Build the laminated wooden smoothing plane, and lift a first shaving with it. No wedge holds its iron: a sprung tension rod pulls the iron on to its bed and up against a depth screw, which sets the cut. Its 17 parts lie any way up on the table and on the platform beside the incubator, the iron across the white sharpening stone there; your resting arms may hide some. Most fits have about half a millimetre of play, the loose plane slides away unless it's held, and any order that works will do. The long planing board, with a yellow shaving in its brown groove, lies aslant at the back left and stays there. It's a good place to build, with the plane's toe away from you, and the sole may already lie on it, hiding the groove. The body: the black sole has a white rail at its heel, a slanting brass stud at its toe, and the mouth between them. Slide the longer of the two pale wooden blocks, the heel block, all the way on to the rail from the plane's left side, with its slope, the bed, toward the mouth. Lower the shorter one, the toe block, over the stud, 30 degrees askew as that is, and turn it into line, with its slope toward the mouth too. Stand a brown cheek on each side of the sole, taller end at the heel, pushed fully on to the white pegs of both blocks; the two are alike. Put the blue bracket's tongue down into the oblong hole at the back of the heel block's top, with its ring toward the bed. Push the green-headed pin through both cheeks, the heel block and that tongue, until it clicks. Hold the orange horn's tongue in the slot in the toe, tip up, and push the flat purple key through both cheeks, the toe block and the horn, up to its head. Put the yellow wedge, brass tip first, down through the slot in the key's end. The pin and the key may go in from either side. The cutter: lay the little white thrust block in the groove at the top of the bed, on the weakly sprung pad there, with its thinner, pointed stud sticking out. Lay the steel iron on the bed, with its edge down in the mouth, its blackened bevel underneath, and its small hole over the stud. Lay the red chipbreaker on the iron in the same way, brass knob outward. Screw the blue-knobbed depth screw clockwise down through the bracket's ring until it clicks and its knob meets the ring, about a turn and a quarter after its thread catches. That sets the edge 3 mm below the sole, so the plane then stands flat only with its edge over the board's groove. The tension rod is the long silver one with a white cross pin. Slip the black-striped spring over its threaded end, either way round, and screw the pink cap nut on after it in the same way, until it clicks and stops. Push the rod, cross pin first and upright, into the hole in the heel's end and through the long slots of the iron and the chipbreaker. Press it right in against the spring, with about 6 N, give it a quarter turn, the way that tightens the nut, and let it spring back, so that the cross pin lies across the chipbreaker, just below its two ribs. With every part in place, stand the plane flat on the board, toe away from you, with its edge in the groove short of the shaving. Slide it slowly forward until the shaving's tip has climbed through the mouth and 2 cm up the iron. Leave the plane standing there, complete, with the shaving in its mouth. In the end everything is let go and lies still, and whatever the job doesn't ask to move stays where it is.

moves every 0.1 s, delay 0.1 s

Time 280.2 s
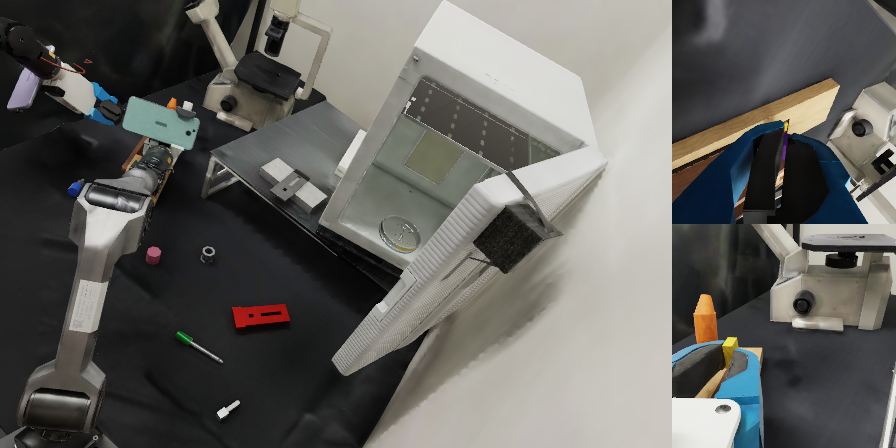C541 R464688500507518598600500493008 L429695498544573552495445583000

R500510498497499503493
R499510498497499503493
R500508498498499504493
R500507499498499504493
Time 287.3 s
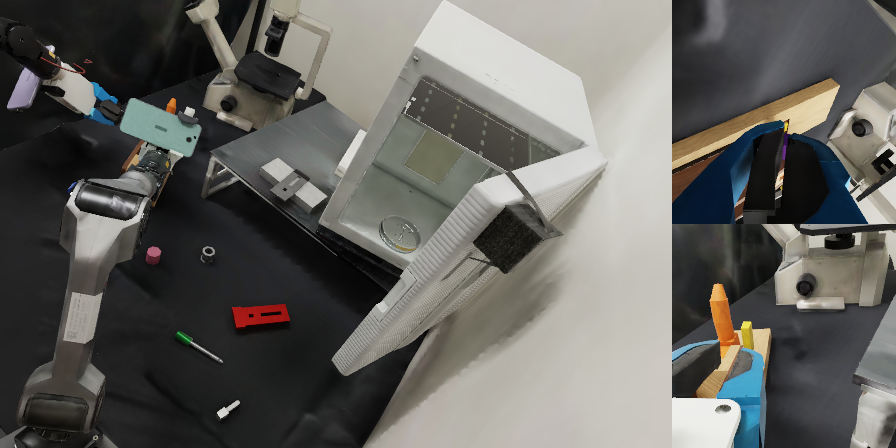C541 R464684488504524597600507494019 L429695498544573552495445583000

R501490503
R501495502
R500498501
hold
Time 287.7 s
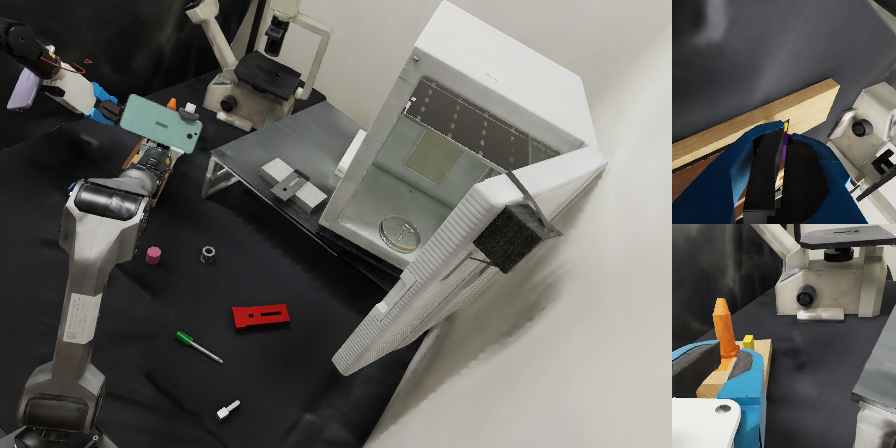C541 R464682489504522597600507494019 L429695498544573552495445583000

hold
hold
R497500494498499500500
R496500489495499500500
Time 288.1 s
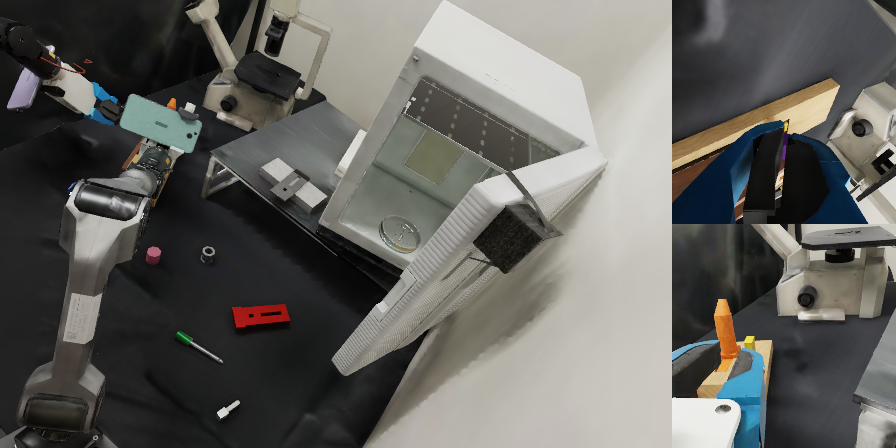C541 R463681489504522598600507494019 L429695498544573552495445583000

R492501475490498500510
R490506463485497500510
R491511466486497499505
R491514463485497499509
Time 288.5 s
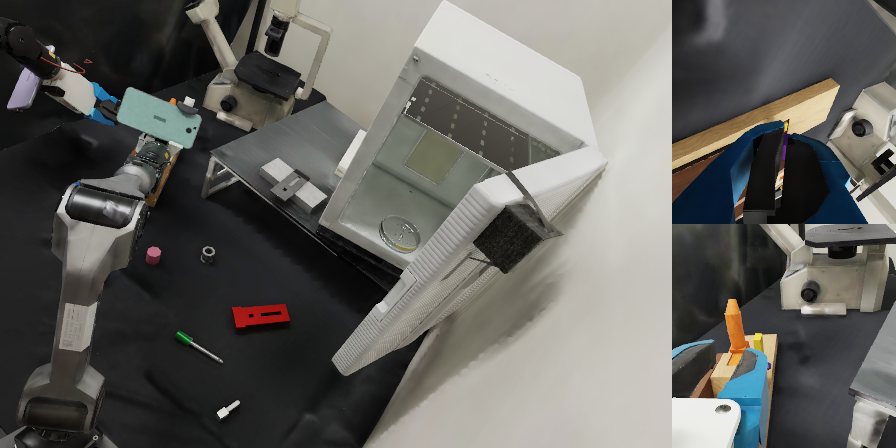C541 R462677481502530595600507496028 L429695498544573552495445583000

R491516459484496499509
R490516456483496498500
R491516453484496499509
R492516452484497499508
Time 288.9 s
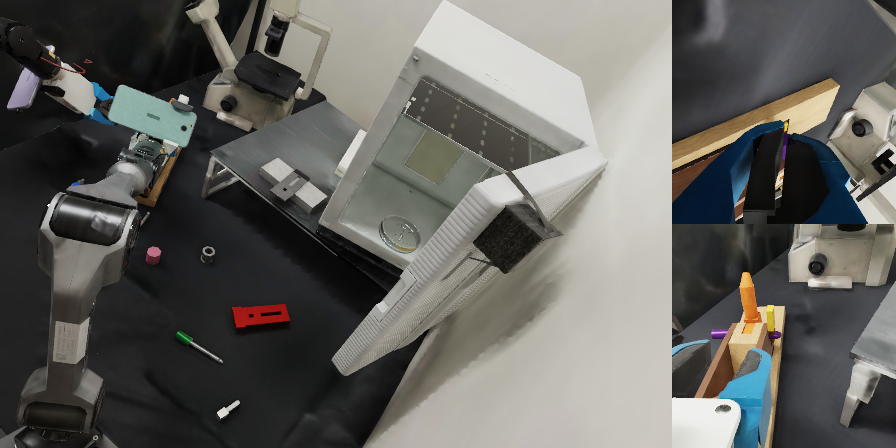C541 R459678469499543590600506499040 L429695498544573552495445583000

R493517453485497499500
R494520452484497499506
R493522451484497499506
R493523452484497499500
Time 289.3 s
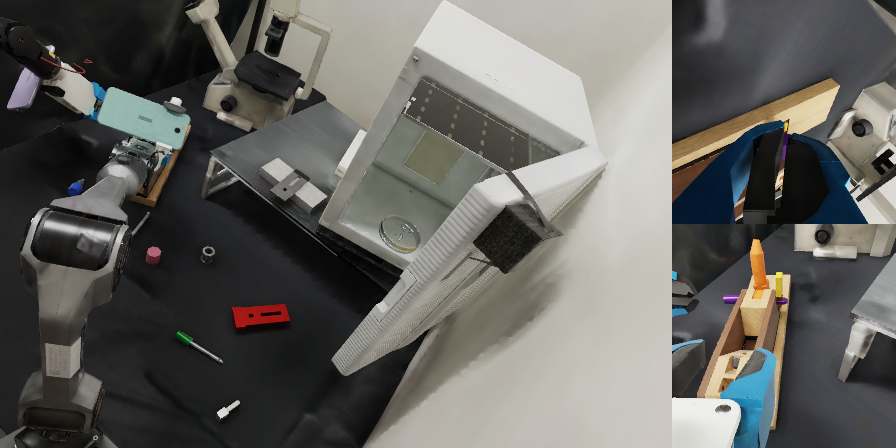C541 R457679455497554584600504501049 L429695498544573552495445583000

R493527453484497499500
R494529452483496498500
R494531453483496498500
R494531452482496498500
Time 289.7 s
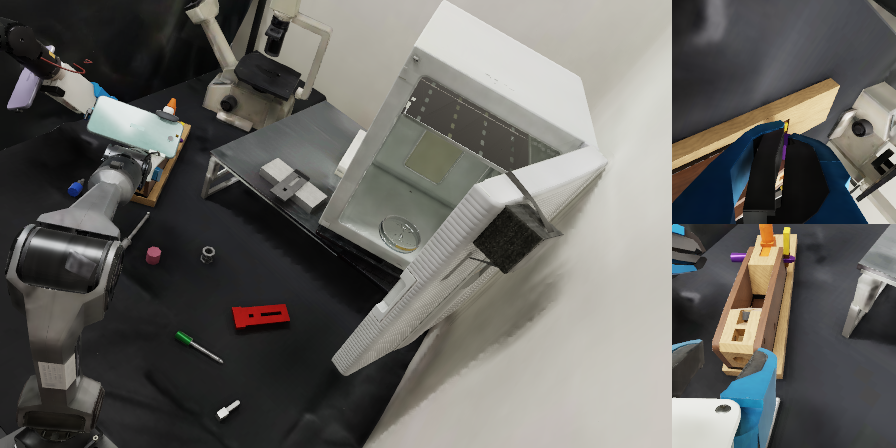C541 R456683442495565576600504503049 L429695498544573552495445583000

R494531451482496498500
R495530450482496498500
R496529449483496498500
R497528447483496497500
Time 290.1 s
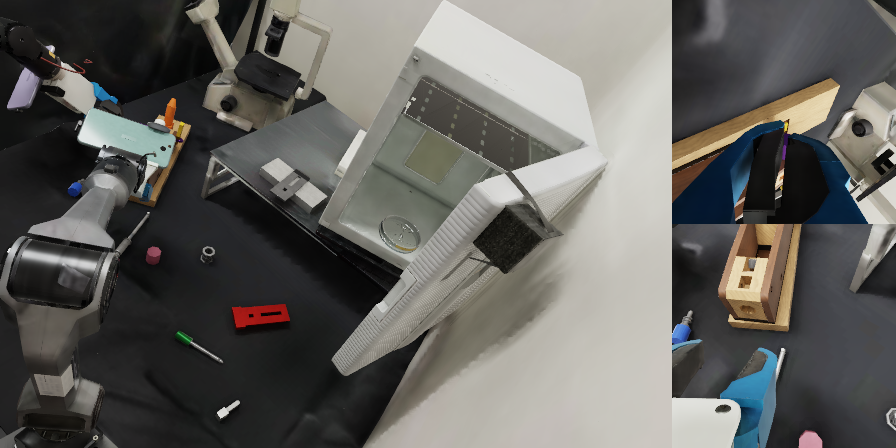C541 R454689429494576565600503506049 L429695498544573552495445583000

R497527448483496497500
R498526447482497497500
R500524446482497497500
R500523446483497498500
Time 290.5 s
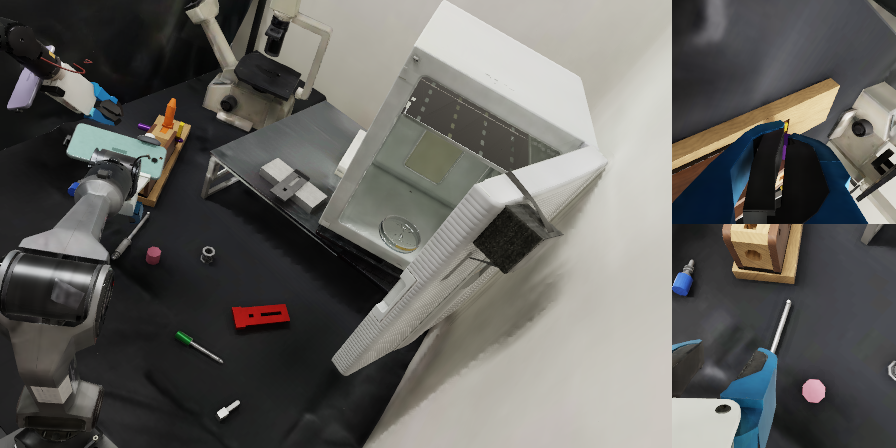C541 R453693415494584553600501509049 L429695498544573552495445583000

R500519459487498499500
R500517463488498498500
R500515465488498498500
R501515464488497498500
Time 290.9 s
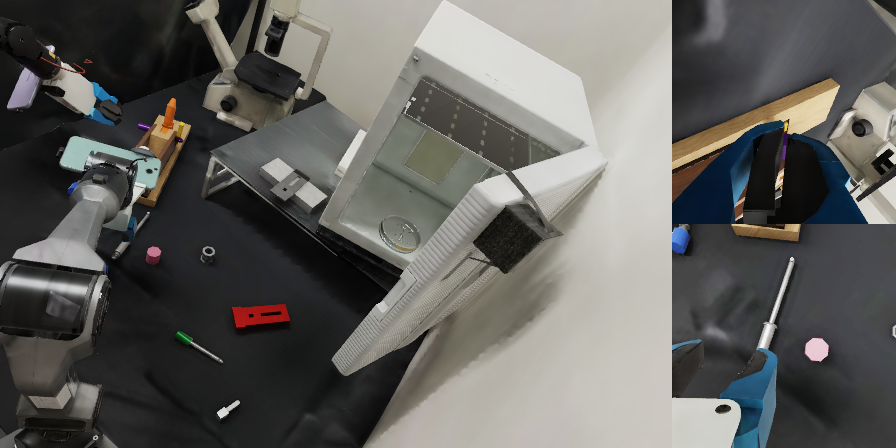C541 R453695406494589545599501511049 L429695498544573552495445583000

R501515466489498499500
R501514469490498499500
R500513474491498499500
R500512476492498499500
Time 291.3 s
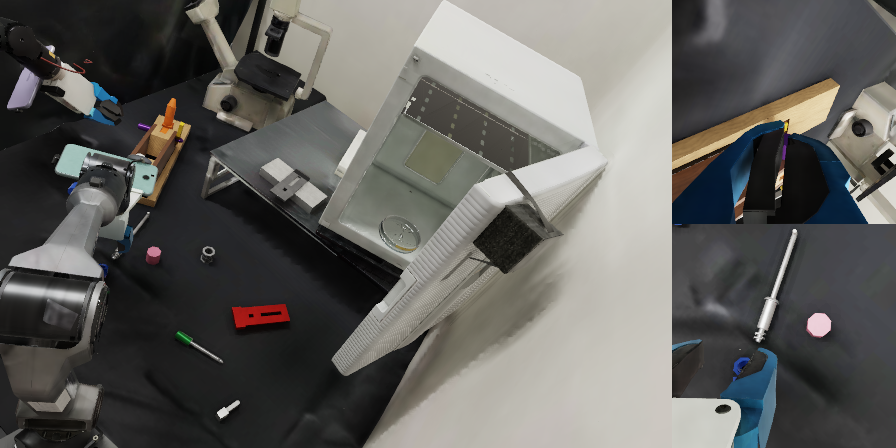C541 R454697400495591540599501511049 L429695498544573552495445583000

R500511477492498499500
R500511477492498499500
R500511477492498499500
R501511477492498499500
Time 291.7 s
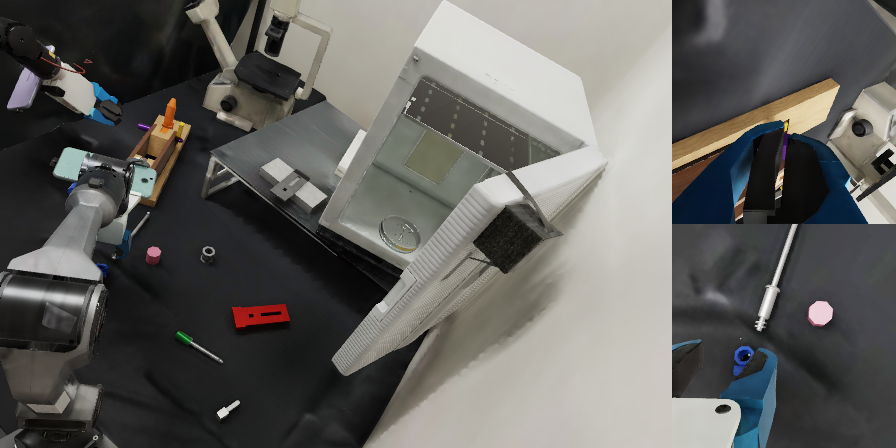C541 R454697397495593538599501511049 L429695498544573552495445583000

R501511479493498499500
R500511482494499499500
R500510484494499499500
R500509486494499499500
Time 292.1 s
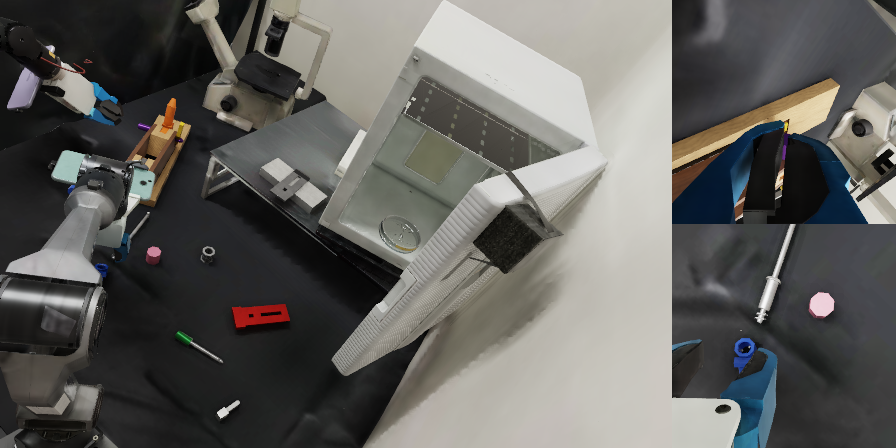C541 R454698396495593536599500512049 L429695498544573552495445583000

R501509486494499500500
R501509487495499500500
R500508489496499500500
R500506492497499500500
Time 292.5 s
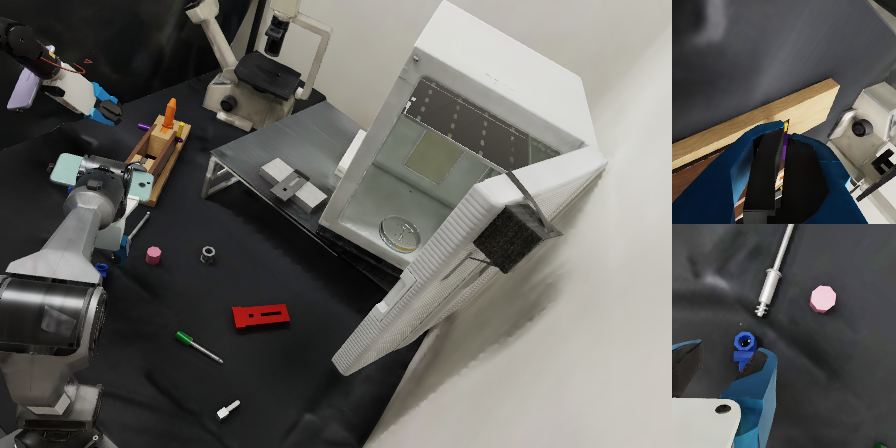C541 R454699393495594533599500513049 L429695498544573552495445583000

R499503496
R499501498
hold
hold
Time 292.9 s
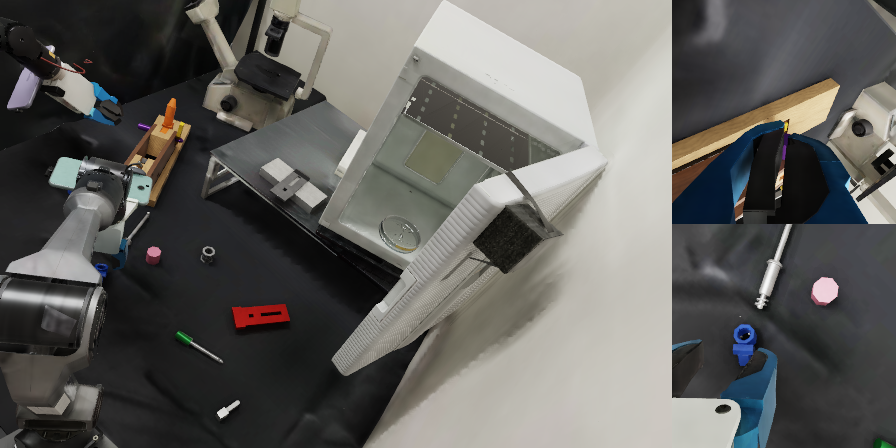C541 R454699392495595532599500514049 L429695498544573552495445583000

hold
hold
R500509505
R499517509
R498525514
